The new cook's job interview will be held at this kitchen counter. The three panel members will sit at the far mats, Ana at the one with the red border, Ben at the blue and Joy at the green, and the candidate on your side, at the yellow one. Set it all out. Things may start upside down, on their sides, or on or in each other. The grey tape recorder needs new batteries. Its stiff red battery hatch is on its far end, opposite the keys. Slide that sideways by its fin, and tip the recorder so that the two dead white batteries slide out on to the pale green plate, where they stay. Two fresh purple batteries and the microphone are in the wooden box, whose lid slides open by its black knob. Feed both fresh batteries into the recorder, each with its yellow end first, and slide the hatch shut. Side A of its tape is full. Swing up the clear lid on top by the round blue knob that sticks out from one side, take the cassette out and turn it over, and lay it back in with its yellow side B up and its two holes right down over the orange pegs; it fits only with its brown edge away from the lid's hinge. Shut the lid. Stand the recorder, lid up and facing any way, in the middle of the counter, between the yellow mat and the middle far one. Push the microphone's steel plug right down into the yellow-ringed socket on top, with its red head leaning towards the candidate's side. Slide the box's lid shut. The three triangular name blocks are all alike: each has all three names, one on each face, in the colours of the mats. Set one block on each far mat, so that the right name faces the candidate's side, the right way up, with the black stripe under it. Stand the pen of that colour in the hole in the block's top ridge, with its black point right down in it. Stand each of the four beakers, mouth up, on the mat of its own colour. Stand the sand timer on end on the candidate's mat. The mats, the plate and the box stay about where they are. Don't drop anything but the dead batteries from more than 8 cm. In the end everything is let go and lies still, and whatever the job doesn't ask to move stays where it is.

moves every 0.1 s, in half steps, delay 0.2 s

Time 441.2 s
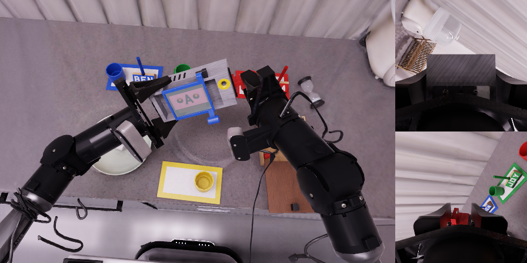C570 R524605314466537587528592472033 L490612313583495555464419547070

R507484490502502505500 L516594503478502514490
R513486473500502504500 L526606501475504515490
R508488473 L528594498482506516490
R508486475495506515500 L532602498477506516490
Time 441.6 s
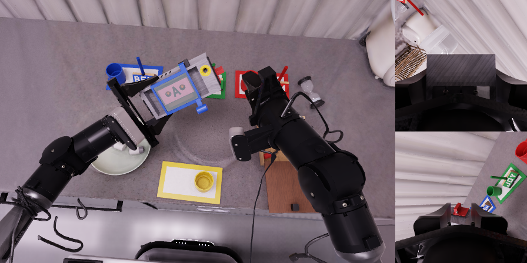C570 R525605314467538586528591470033 L484621318578503563454434559070

R506486483492510525500 L536608495475508515490
R504488486493508523500 L535592488483510516490
R499506493488510525500 L537600487481510517490
R496526498482510529500 L540604486477510516490
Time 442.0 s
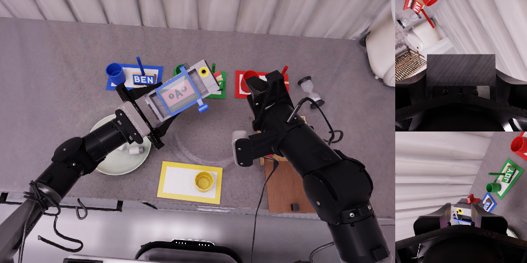C570 R526605311467539586519592466033 L485633321575512565449449569070

R496526498484510524500 L537588482483512516490
R494536499484510525500 L538596480482512516490
R493544501479512530500 L540600481480512515490
R491536500484508525500 L539586479486516516490
